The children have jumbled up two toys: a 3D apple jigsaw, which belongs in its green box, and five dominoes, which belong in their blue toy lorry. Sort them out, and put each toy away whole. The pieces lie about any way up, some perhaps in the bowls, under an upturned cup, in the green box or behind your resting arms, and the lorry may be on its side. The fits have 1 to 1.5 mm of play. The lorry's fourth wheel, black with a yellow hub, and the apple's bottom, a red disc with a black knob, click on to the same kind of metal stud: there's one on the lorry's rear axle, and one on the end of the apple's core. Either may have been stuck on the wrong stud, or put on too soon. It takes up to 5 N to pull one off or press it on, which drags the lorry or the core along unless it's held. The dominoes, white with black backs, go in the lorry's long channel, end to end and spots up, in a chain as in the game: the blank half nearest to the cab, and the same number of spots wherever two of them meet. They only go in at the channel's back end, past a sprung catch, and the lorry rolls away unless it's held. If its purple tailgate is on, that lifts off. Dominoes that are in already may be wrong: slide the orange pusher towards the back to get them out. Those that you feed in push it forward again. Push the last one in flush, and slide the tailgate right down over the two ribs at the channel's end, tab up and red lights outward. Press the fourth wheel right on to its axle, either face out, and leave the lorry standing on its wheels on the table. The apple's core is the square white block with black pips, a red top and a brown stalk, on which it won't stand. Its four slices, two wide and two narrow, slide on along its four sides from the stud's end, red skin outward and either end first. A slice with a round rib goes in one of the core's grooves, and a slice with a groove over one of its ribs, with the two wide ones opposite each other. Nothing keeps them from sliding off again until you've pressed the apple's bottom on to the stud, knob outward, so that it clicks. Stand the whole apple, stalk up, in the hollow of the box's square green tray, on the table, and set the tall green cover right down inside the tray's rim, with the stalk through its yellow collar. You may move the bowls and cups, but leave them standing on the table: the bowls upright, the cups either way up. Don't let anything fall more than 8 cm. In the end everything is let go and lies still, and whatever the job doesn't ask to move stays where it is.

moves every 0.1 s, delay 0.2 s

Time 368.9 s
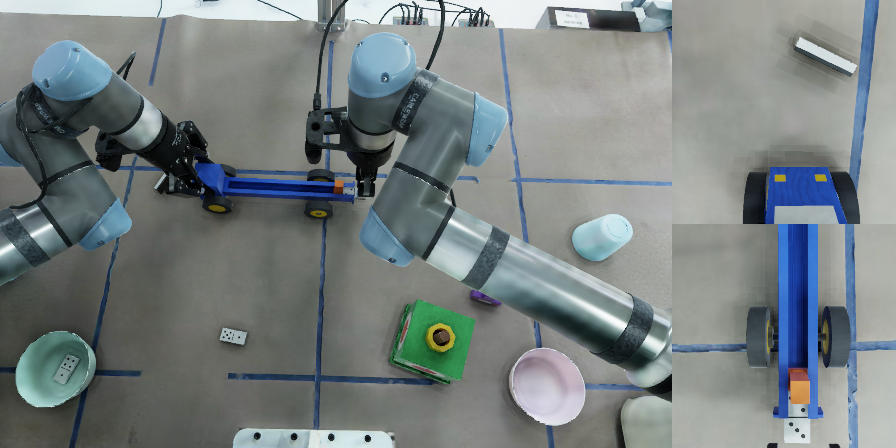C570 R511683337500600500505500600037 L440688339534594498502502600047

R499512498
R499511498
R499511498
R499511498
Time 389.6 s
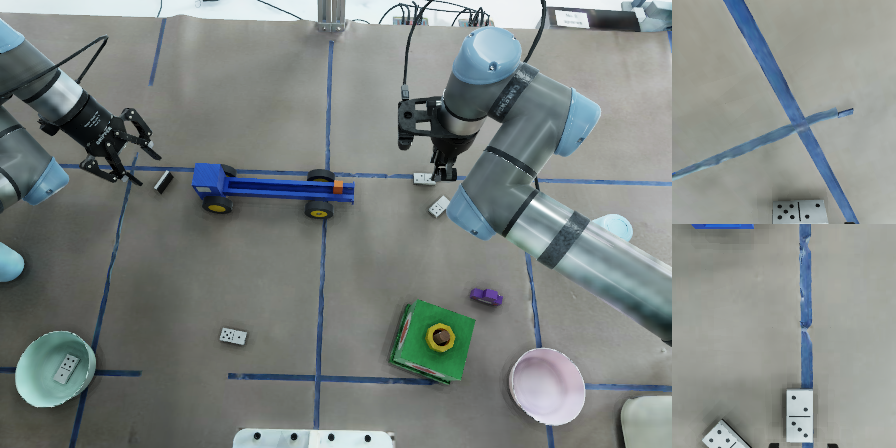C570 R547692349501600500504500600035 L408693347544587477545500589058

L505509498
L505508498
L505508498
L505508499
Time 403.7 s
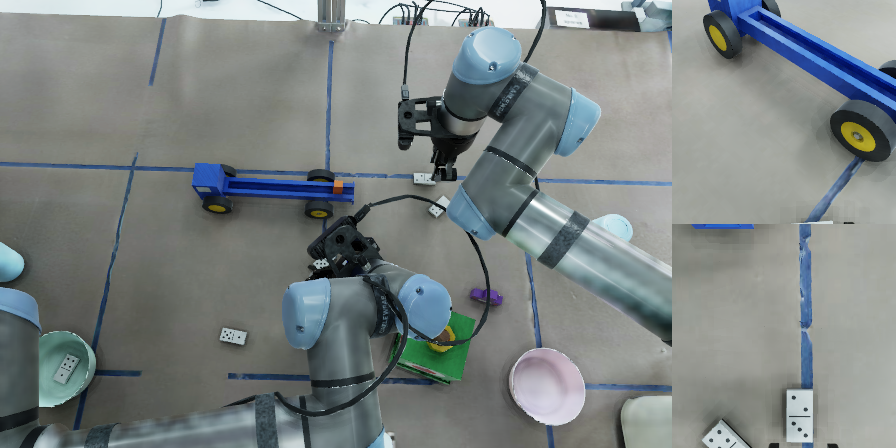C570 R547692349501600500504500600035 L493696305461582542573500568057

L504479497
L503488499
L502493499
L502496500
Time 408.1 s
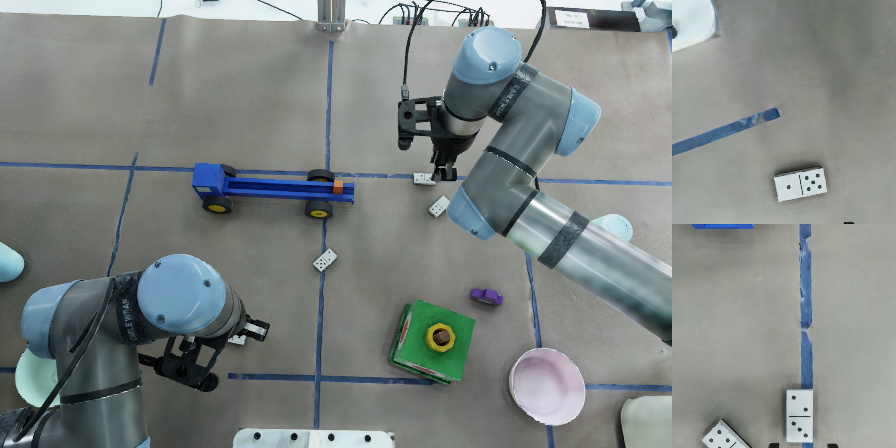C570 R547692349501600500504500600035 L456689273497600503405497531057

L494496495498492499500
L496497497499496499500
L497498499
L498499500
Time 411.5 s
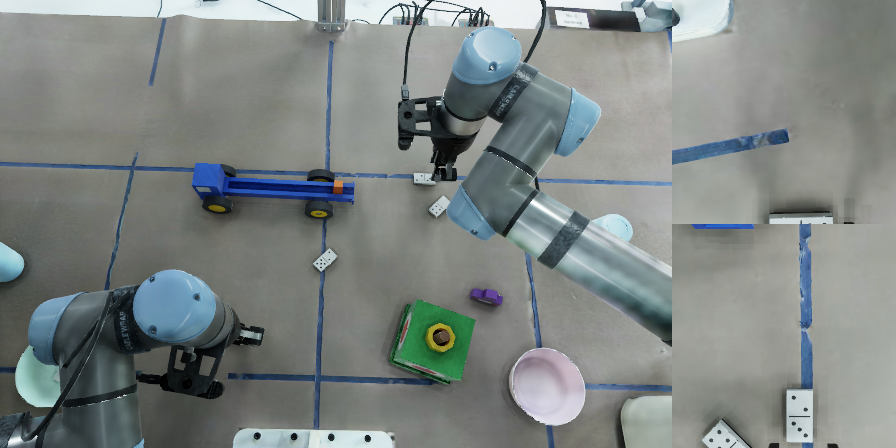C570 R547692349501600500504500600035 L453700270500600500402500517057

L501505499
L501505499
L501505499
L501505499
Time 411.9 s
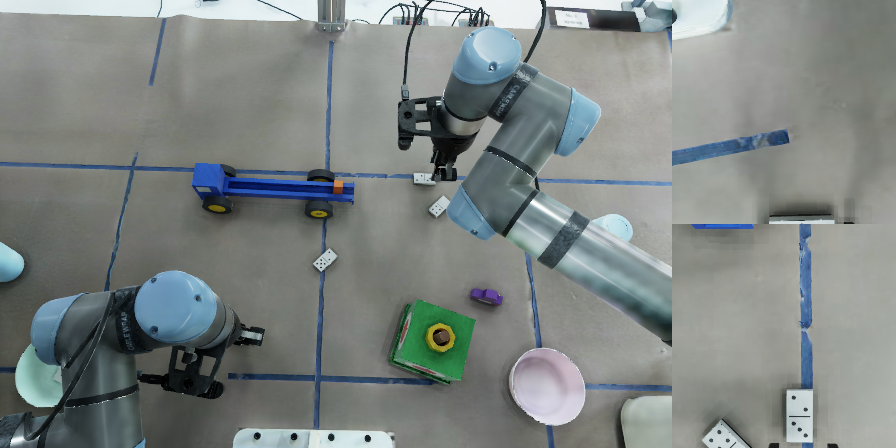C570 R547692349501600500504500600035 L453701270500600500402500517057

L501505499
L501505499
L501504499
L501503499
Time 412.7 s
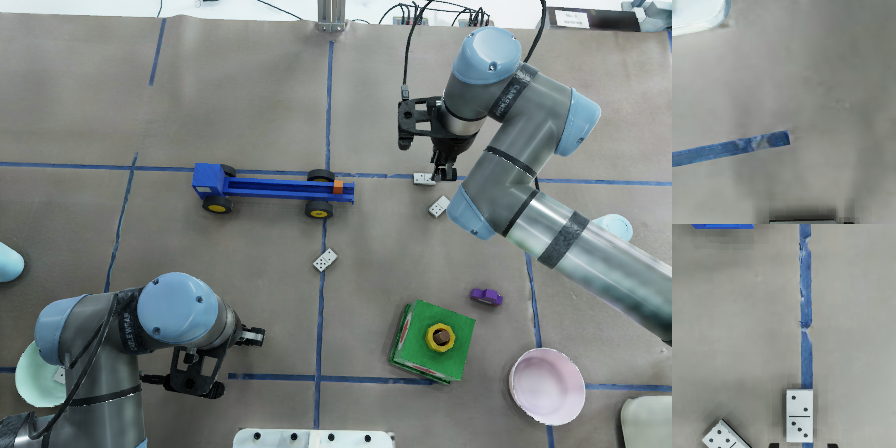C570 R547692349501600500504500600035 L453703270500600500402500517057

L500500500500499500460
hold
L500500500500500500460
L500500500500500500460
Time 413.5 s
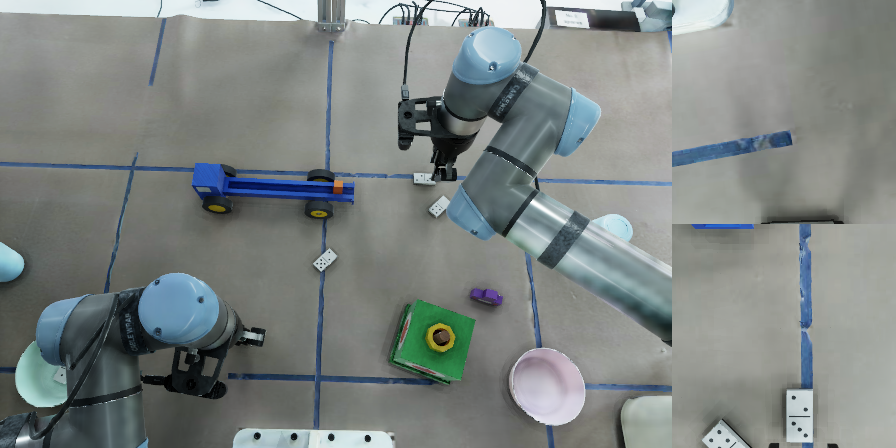C570 R547692349501600500504500600035 L453703270500600500401500517043

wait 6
L500482500
L500465500
L500465500
L499472501
L498483501
L498491501
L499495501
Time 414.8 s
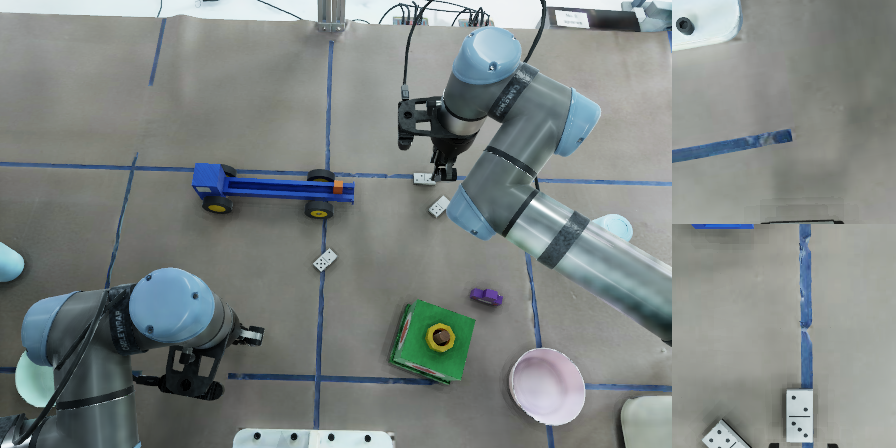C570 R547692349501600500504500600035 L454696270500600500401500517043

L499497501
L499498501
hold
hold
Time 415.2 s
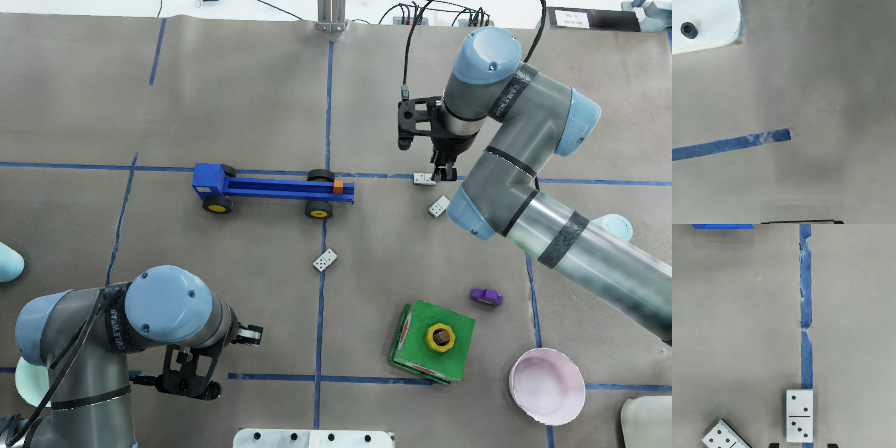C570 R547692349501600500504500600035 L453694270500600500401500517043

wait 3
L501501500500501500490
L503502500500504500490
L506503502500507500490
L510504503500511500490
L514504505500516500490
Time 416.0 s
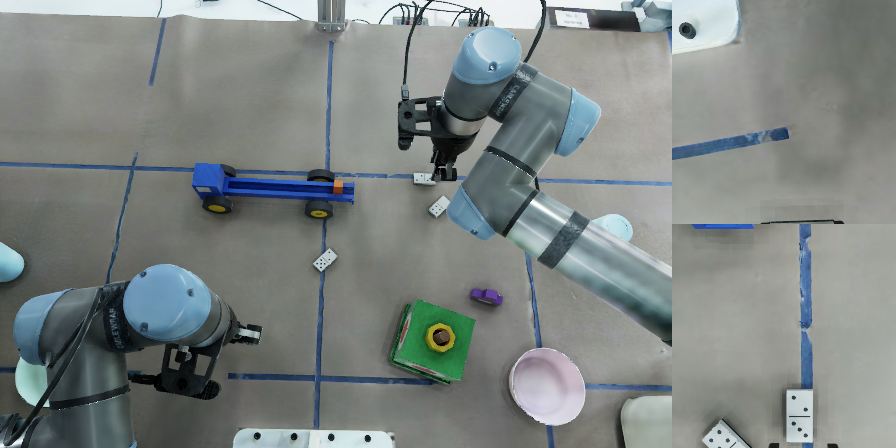C570 R547692349501600500504500600035 L453694270500600500402500518043

L518504506500521500490
L522505508500525500490
L525505509500529500490
L528506510500533500490
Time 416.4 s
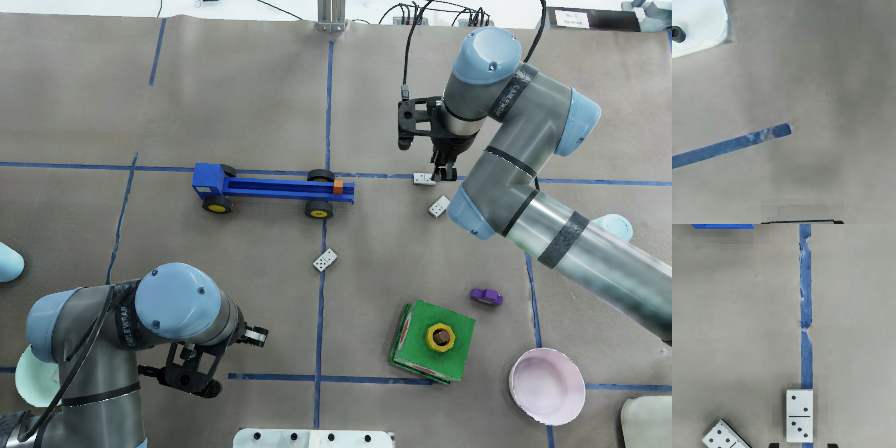C570 R547692349501600500504500600035 L456695271500600500404500530043

L531506511500536500490
L534506512500538500490
L536505512500540500490
L538504513500542500490
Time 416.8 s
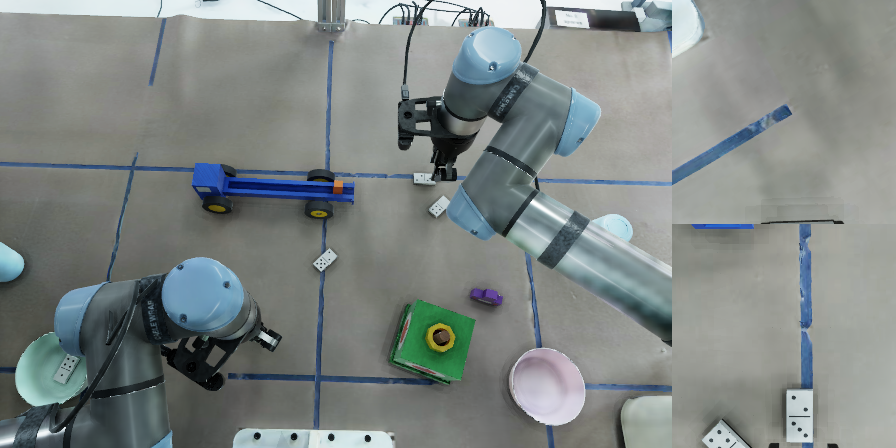C570 R547692349501600500504500600035 L463696273500600500416500554043

L539503513500543500490
L539502513500544500490
L539501513500544500490
L539500513500544500490
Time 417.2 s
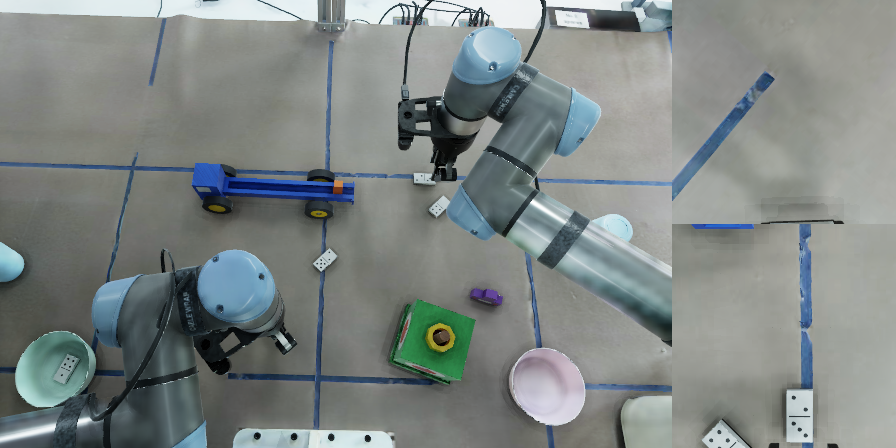C570 R547692349501600500504500600035 L471698276500600500439500579043

L539500513500543500490
L538499513500542500490
L536498512500540500490
L534497511500538500490
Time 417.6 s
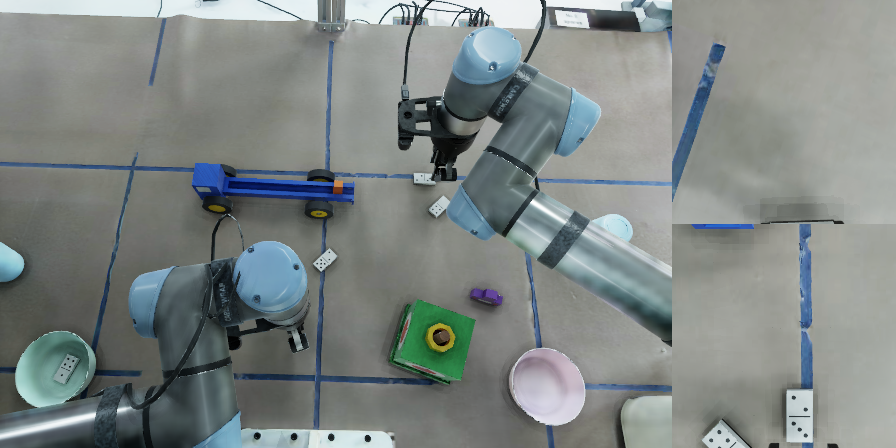C570 R547692349501600500504500600035 L481698278500600500471500596043

L532497510500535500490
L529496509500531500490
L525497508500527500490
L522497507500523500490
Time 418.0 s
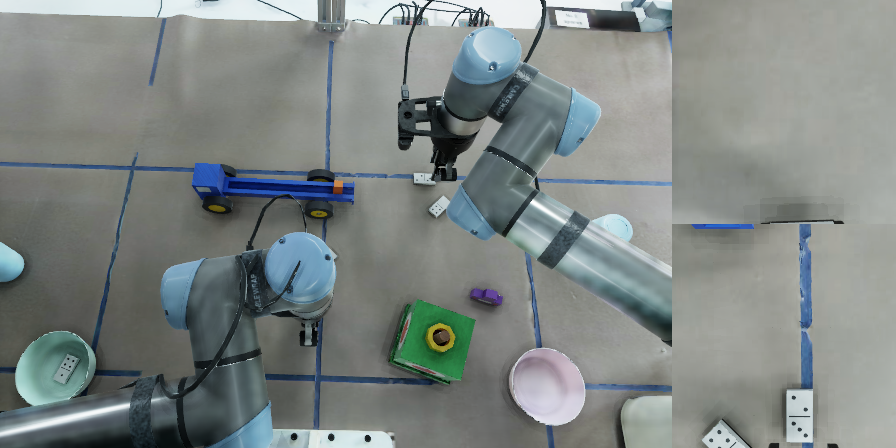C570 R547692349501600500504500600035 L489698281500600500503500600043

L517497506500519500490
L513497504500514500490
L508498503500509500490
L505499502500505500490
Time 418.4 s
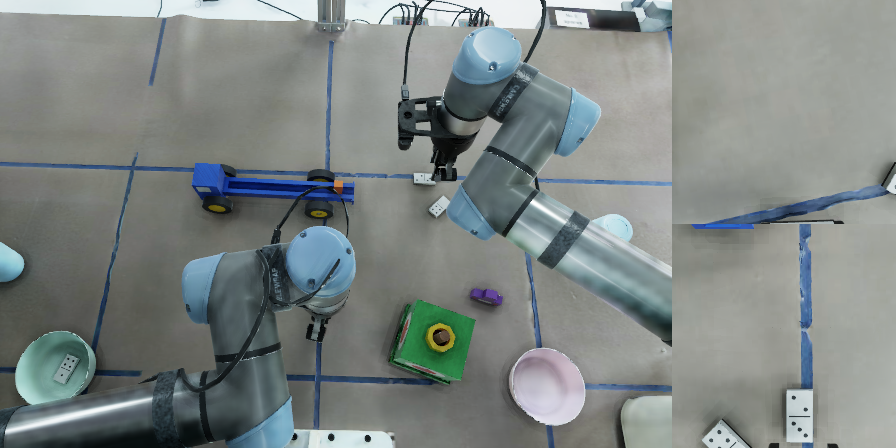C570 R547692349501600500504500600035 L494697282500600500524500597043

L503499501
L502499501
hold
hold
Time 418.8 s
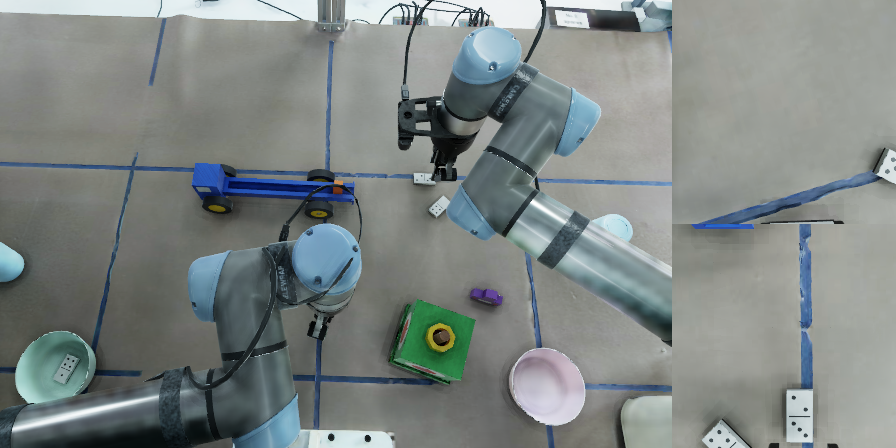C570 R547692349501600500504500600035 L496697283500600500529500596043

hold
L500501500
L500502500
L500503500
L500504499
L500504499
L500504499
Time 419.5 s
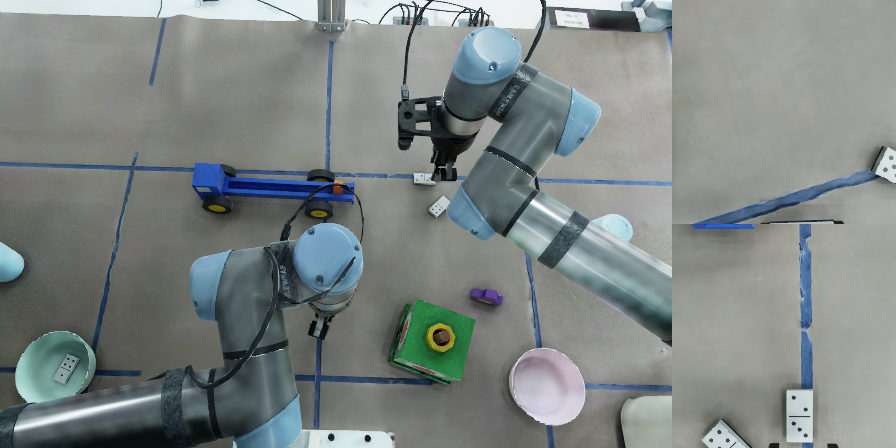C570 R547692349501600500504500600035 L496697283500600500530500596043

L500505499
L500505499
L500505499
L500505499
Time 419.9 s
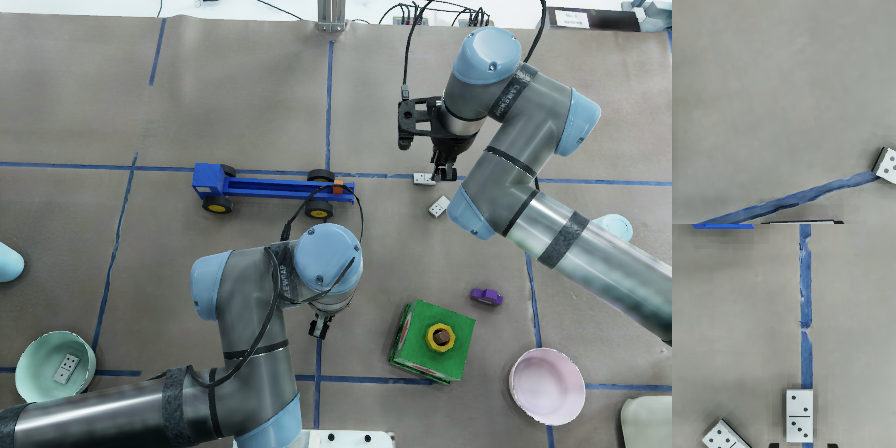C570 R547692349501600500504500600035 L496698283500600500529500596043

L500505498
L500505498
L500505498
L500505498
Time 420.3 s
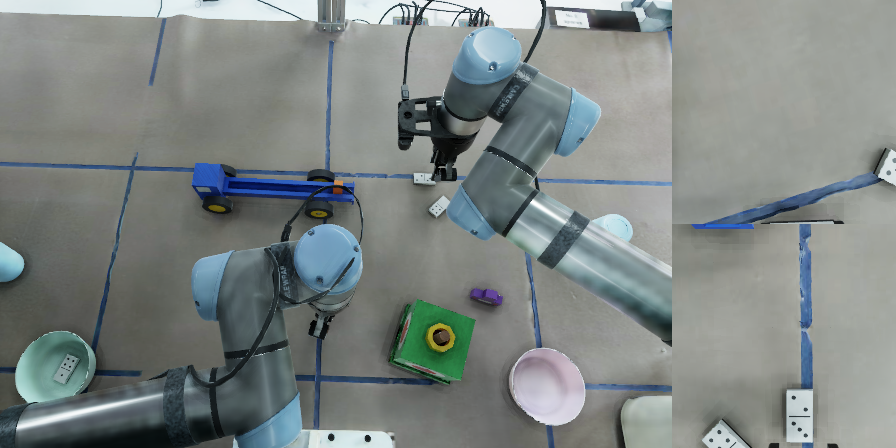C570 R547692349501600500504500600035 L496699283500600500529500596043

L500505499
L500505499
L500505499
L500505498
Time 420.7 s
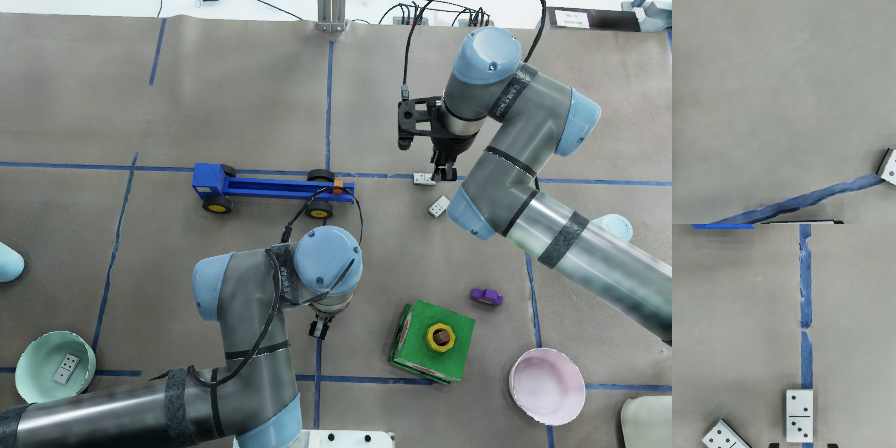C570 R547692349501600500504500600035 L496700283500600500529500596043

L500505498
L500505498
L500505498
L500505499
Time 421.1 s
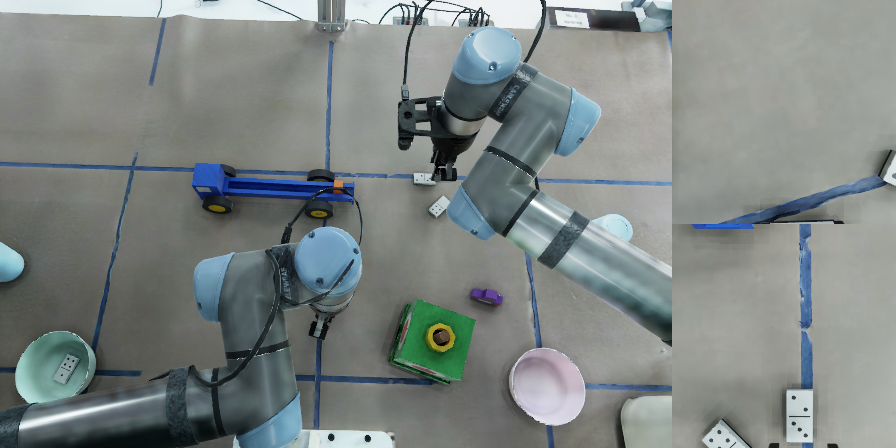C570 R547692349501600500504500600035 L496701283500600500529500596043

L500505499
L500505499
L500505498
L501504498
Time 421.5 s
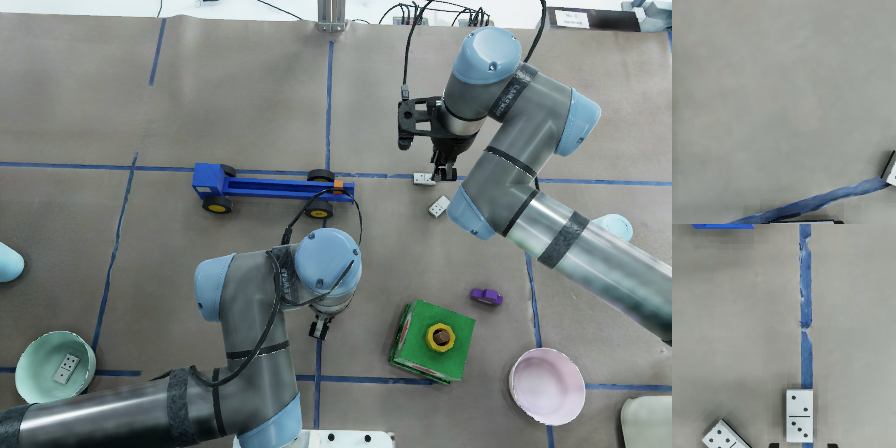C570 R547692349501600500504500600035 L496702283500600500529500596043

L501503498
L501502498
hold
hold
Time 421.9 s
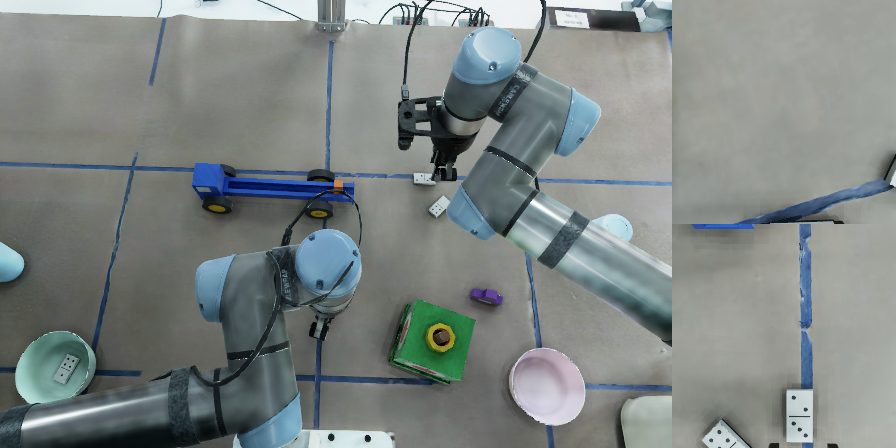C570 R547692349501600500504500600035 L496703283500600500529500596043

hold
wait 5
L499500501500500500514
L499500501500500500514
L499500501500500500514
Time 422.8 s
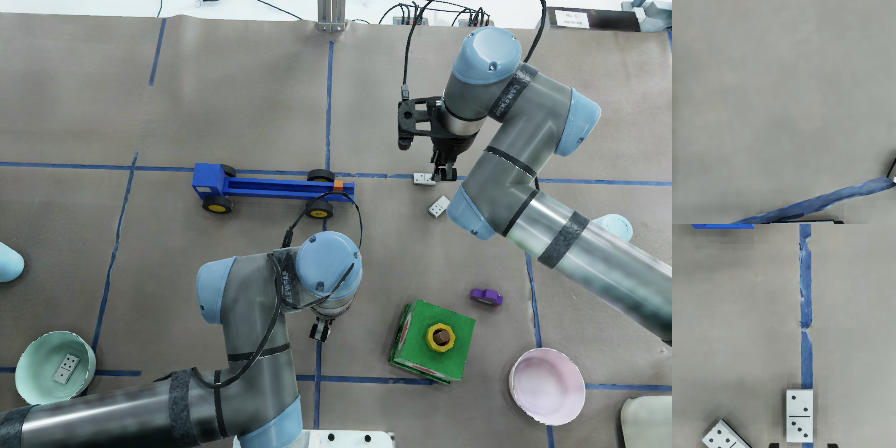C570 R547692349501600500504500600035 L496703283500600500529500596043

L499500501500500500514
L499500501500500500512
hold
hold
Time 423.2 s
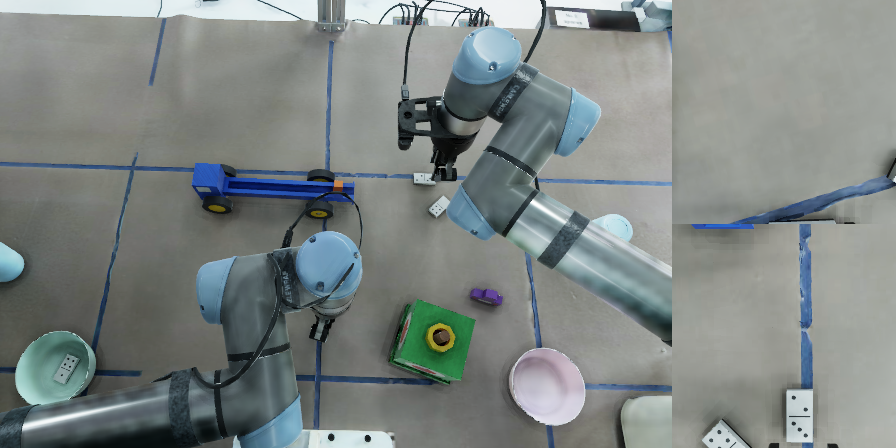C570 R547692349501600500504500600035 L496703283500600500529500596057

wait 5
L501481499
L501462499
L499455499500500500477
L497453499500501500477
L488457497500505500477
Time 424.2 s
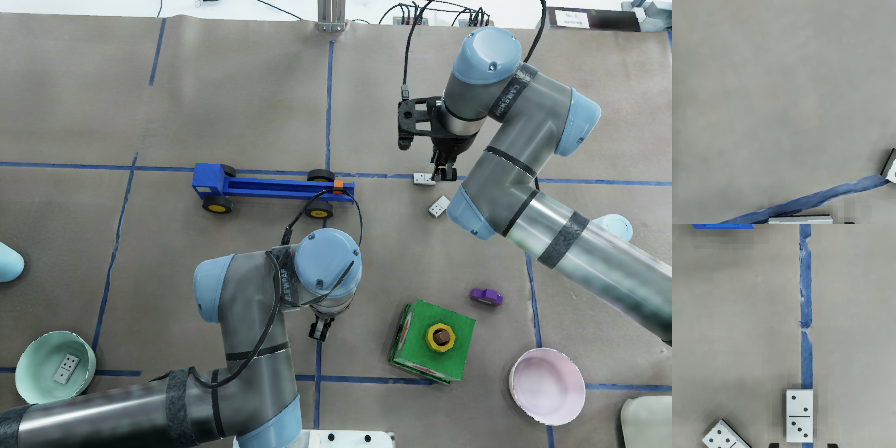C570 R547692349501600500504500600035 L496699283500600500529500596057

L480462494500508500490
L465460490500514501489
L452457486500520501500
L442453483500524501500
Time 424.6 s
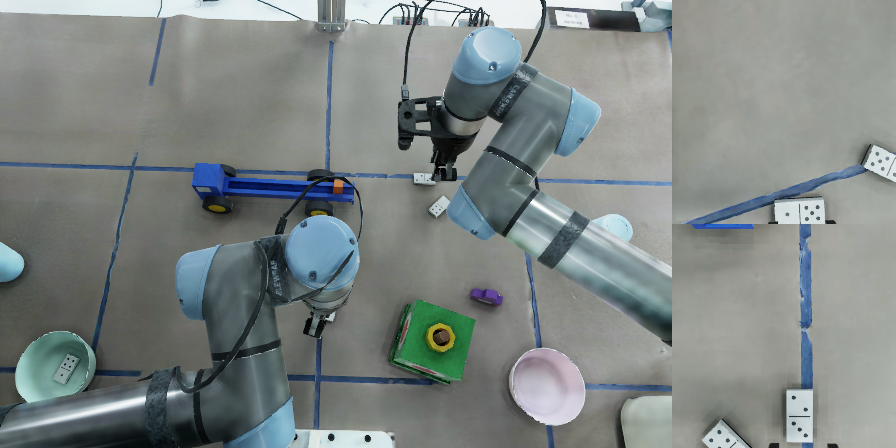C570 R547692349501600500504500600035 L494688282500600500533500595033

L436449481500527500500
L432447480500528500500
L431446480500529500500
L430446480500529500500
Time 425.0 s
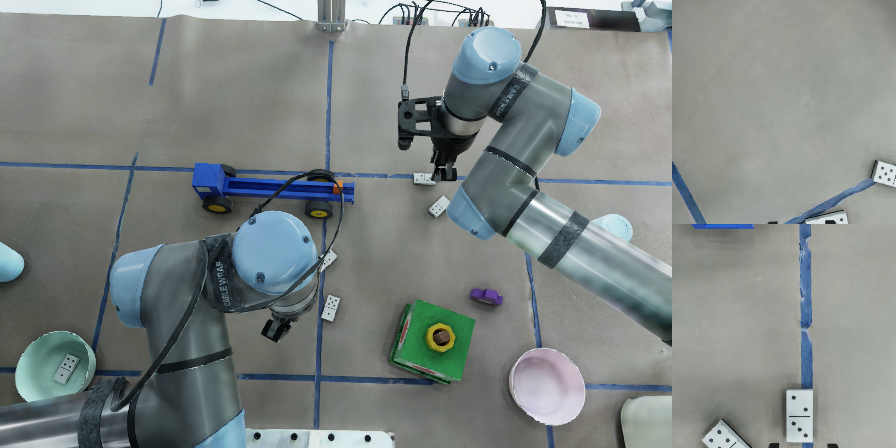C570 R547692349501600500504500600035 L481678279500600500550500587033

L430446479500530500500
L429446479500530500500
L429446479500530500500
L446459484500522500500
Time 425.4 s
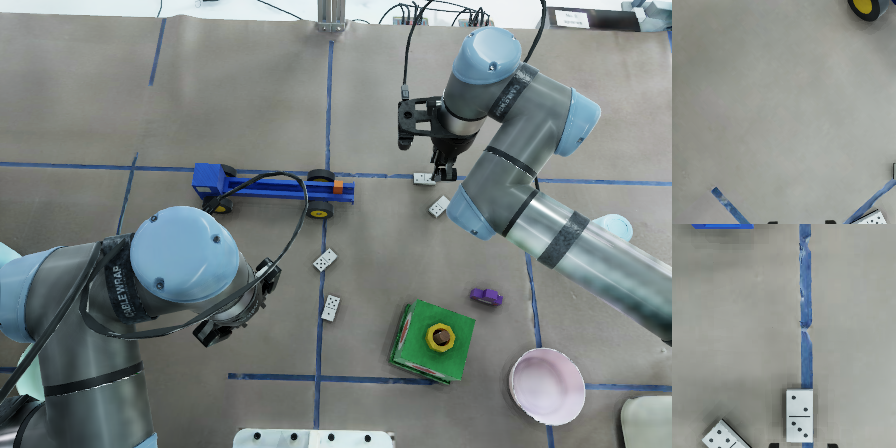C570 R547692349501600500504500600035 L464665275500600500569500572033

L463472489500515500500
L479484494500508500500
L490492497500504500500
L495496499
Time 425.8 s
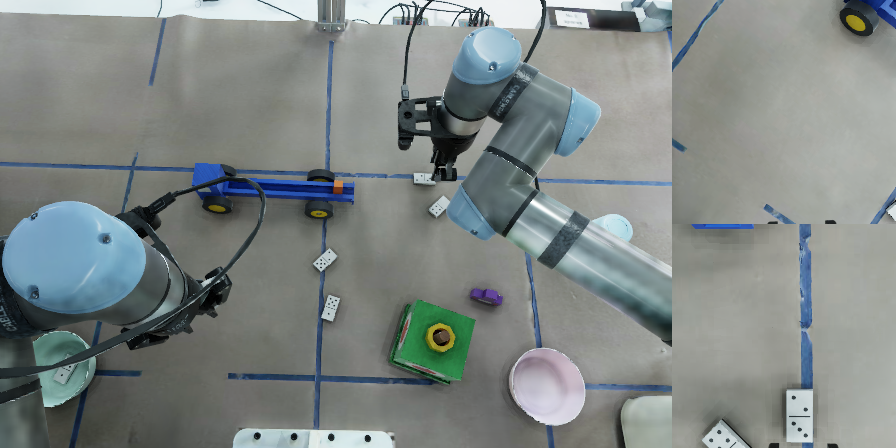C570 R547692349501600500504500600035 L451654271500600500582500557033

L498498499
hold
hold
hold
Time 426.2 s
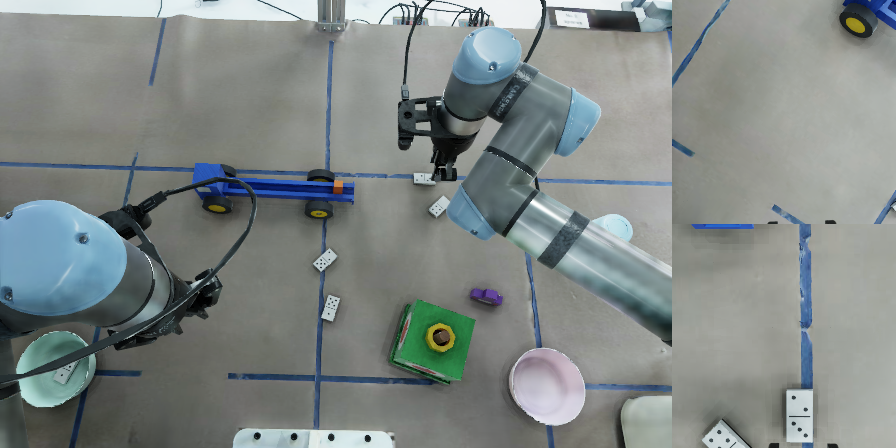C570 R547692349501600500504500600035 L449653271500600500584500555033

hold
L499504500500501500500
L492513498500506500500
L480526495500512500500
L465541491500520501500
L449553487500527501500
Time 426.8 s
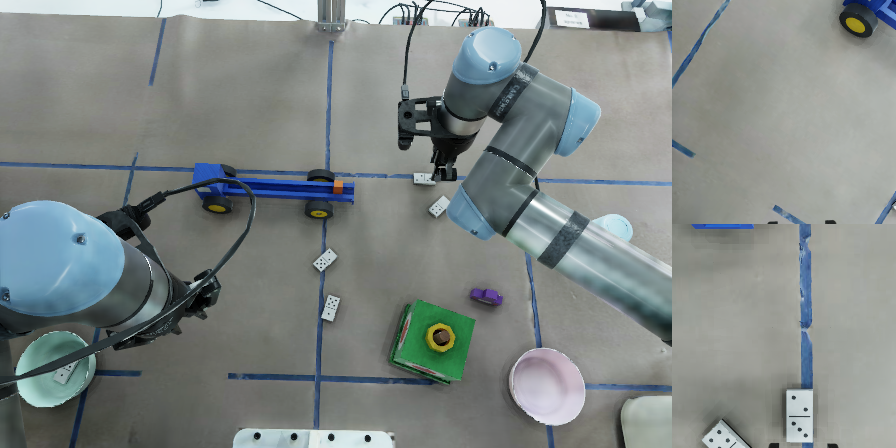C570 R547692349501600500504500600035 L448653270500600500584500554033

L433562482500533501500
L417566477500538500500
L404566473500542500500
L394560469500545500500
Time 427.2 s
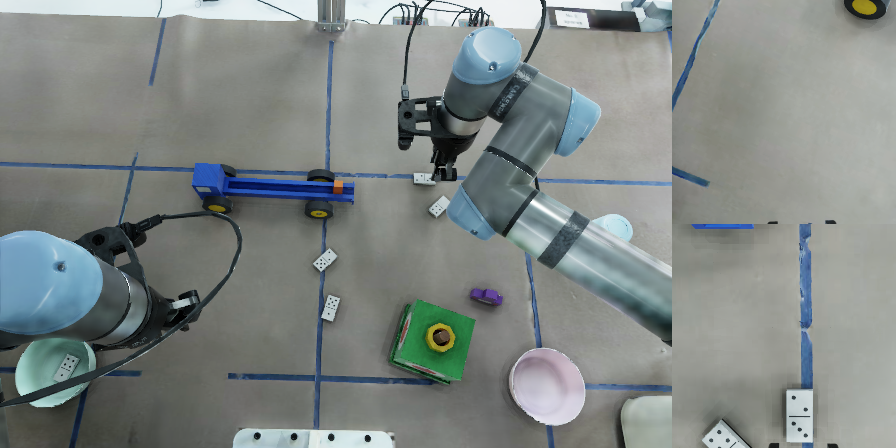C570 R547692349501600500504500600035 L437665268500600500594500535033

L388552466500545500500
L387541465500544500500
L392530466500541500500
L401519469500537500500
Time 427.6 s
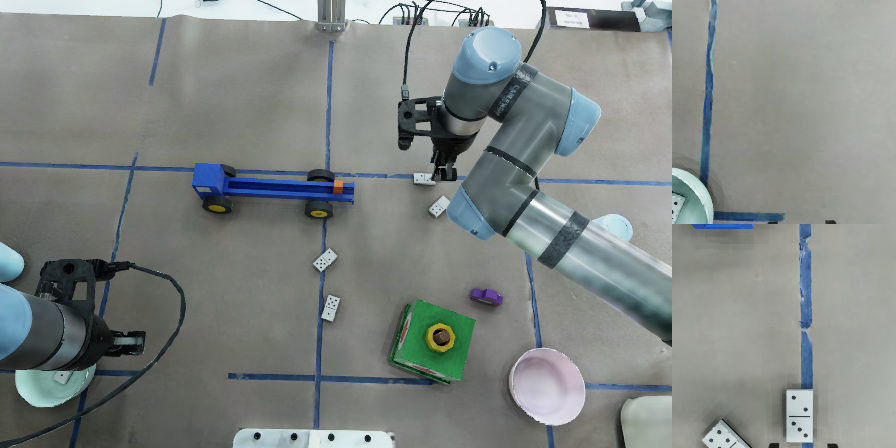C570 R547692349501600500504500600035 L413680262500600500600500500033

L417511474500531500500
L438505481500523500500
L459502488500515500500
L476501493500508500500
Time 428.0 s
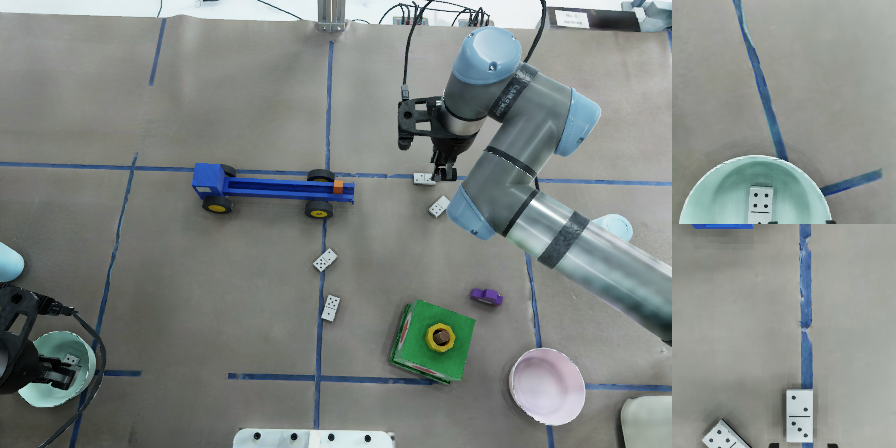C570 R547692349501600500504500600035 L389685255500600500595500469033

L487501496500504500500
L493501498
L496501499
L498501499
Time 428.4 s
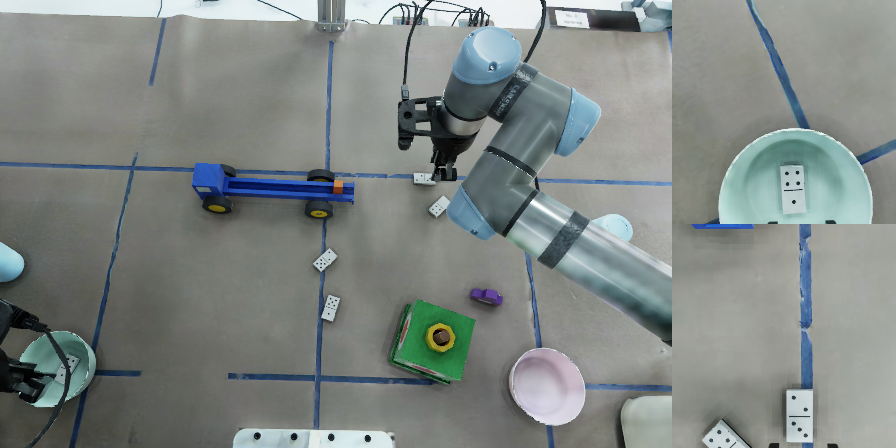C570 R547692349501600500504500600035 L382686253500600500592500460033

L498501499
hold
hold
hold
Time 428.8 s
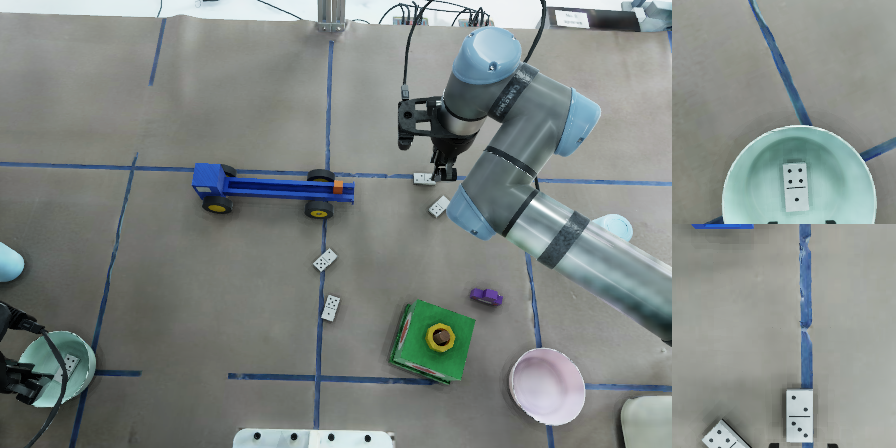C570 R547692349501600500504500600035 L381686253500600500592500460033

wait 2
L502506502
L503511504500498500500
L504516506
L505518507500497500500
L504518508500497500500
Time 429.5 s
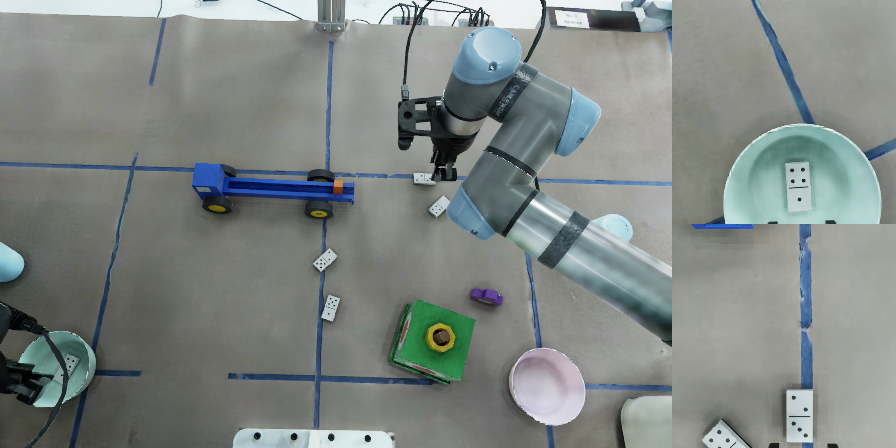C570 R547692349501600500504500600035 L381687253500600500592500460033

L504517507
L504516507500497500500
L504514506
L504513505
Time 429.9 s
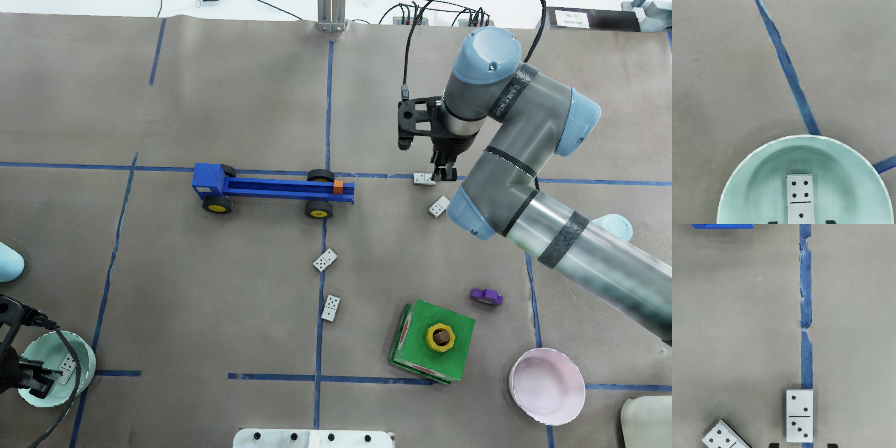C570 R547692349501600500504500600035 L381691254500600500593500462033

L503509504
L503509503
L503508502
L502508502
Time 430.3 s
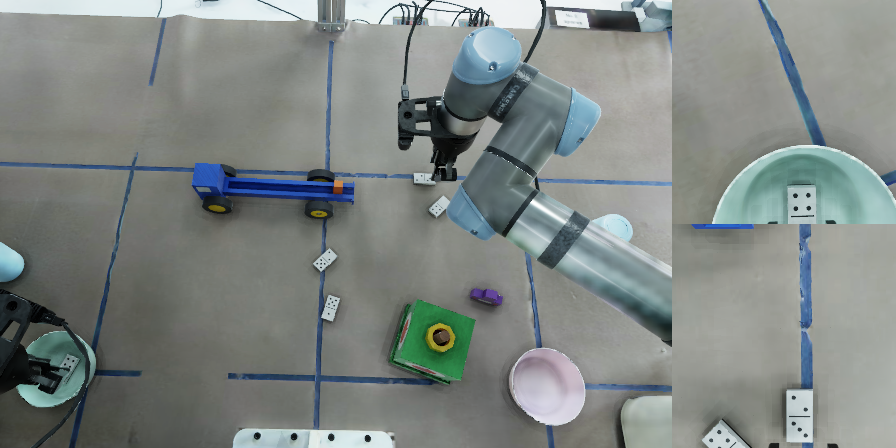C570 R547692349501600500504500600035 L382695255499600500593500464033

L502508502
L502507501
L502507501
L502506501
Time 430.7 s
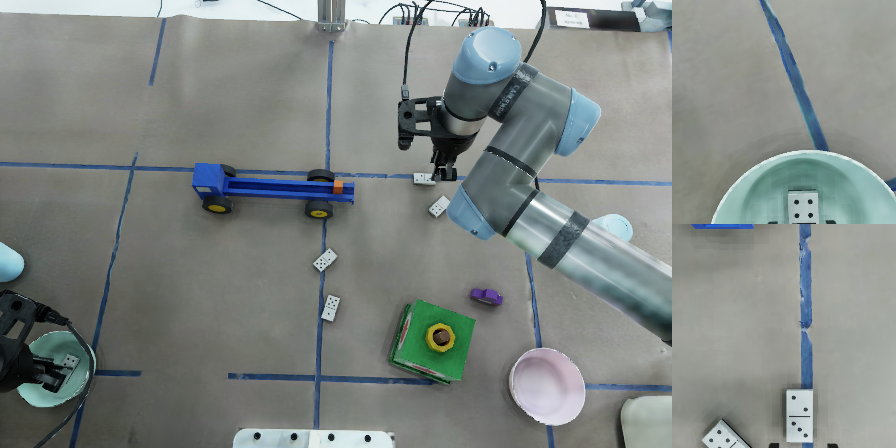C570 R547692349501600500504500600035 L382697256499600500593500464033

L502506501
L502505501
L503505500
L503505500
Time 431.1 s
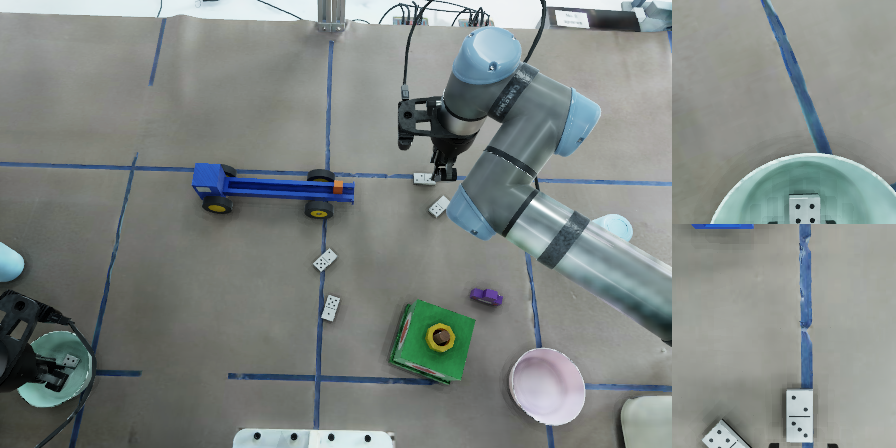C570 R547692349501600500504500600035 L382698256499600500593500464033

L503504500
L502504500
L502504501
L502504501
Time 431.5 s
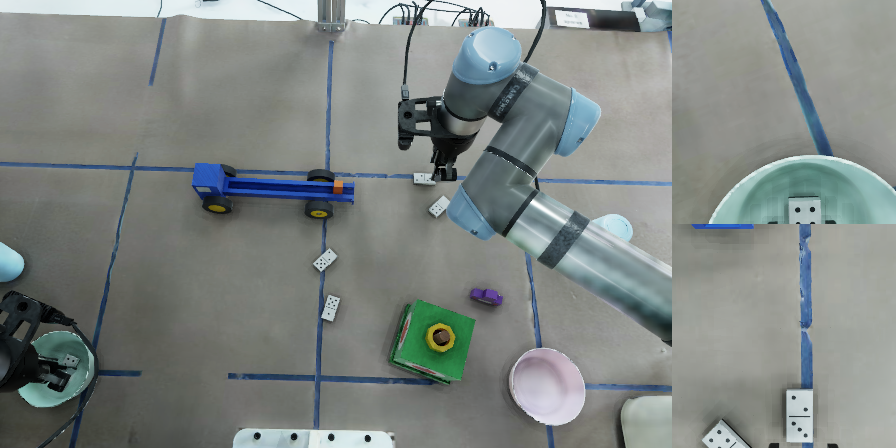C570 R547692349501600500504500600035 L382699256499600500593500464033

L502503501
L502503501
L502503500
L502504500
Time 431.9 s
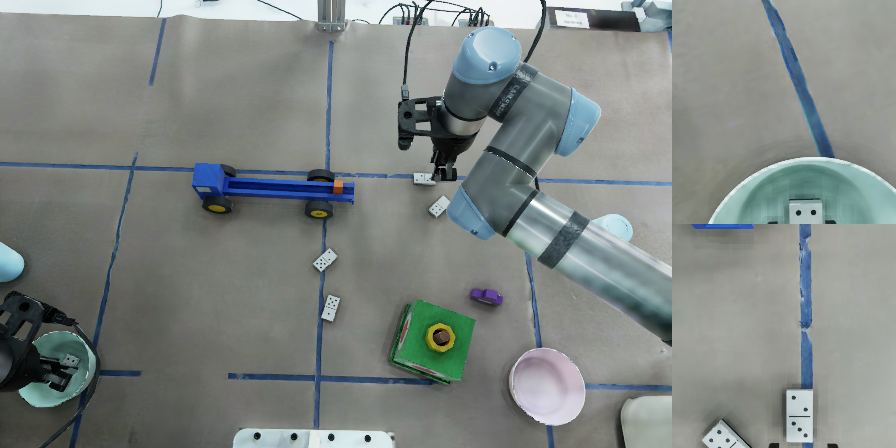C570 R547692349501600500504500600035 L382700256499600500593500464033

L502503500
L502502500
L502501501
L502501501
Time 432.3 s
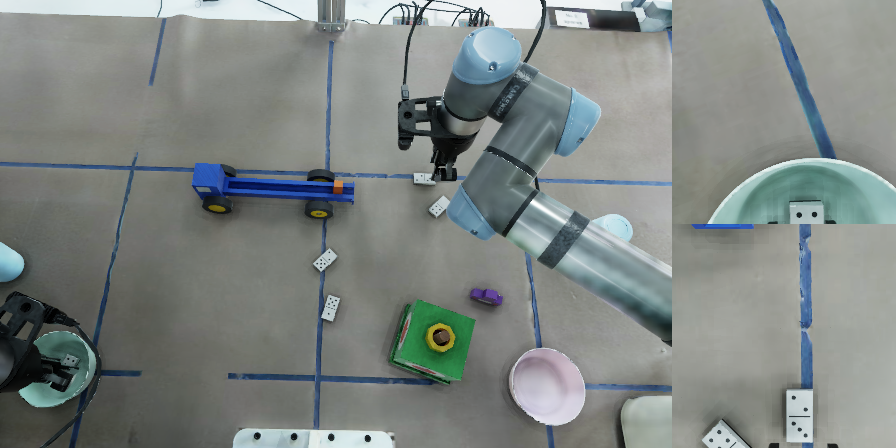C570 R547692349501600500504500600035 L382701256499600500593500464033

L502500501
L502500500500499500467
L501500500500499500467
L500500500500499500467
hold
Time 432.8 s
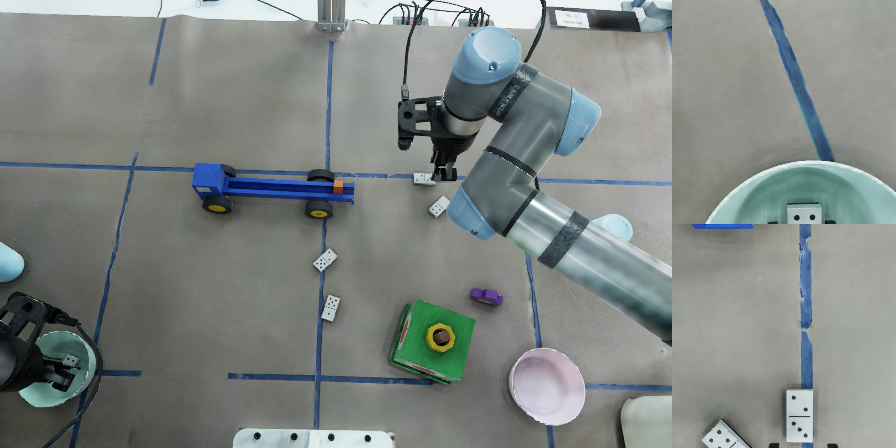C570 R547692349501600500504500600035 L382702256500600500593500464033

L500500500500500500479
L500500500500500500480
L500500500500500500480
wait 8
R504496498500502500500
R515486493500508500500
R531472484500515500500
R548455474500524500500
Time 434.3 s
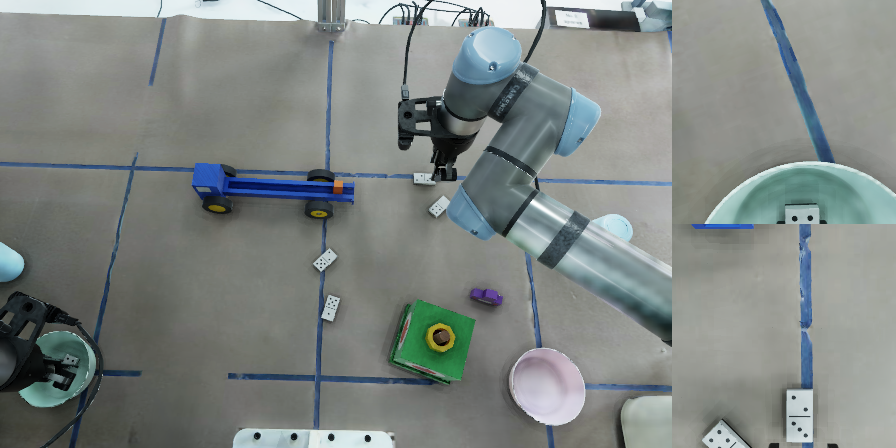C570 R547692349501600500504500600035 L383702256500600500594500465021

R562441464501531501500
R570431454501536501500
R570428449501536501500
R564432449500534501500
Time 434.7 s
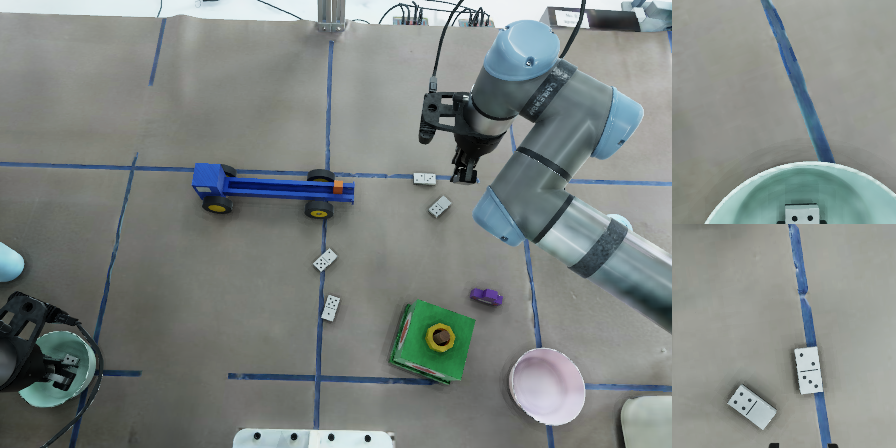C570 R557683343501600500521500598035 L383702256500600500594500465021

R550445458500526501500
R533462470500518501500
R520477482500511500500
R510488490500506500500
